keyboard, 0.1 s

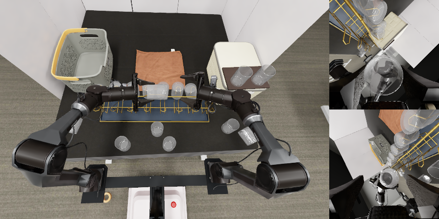R 106 539 337, -83 36 43, 8 84 -54, 98. L -34 561 330, 92 29 27, 2 -71 70, 66. Camera 850, 4 92 40, 100 -4 0

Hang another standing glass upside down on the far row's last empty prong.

R> a3 r1 L> x11
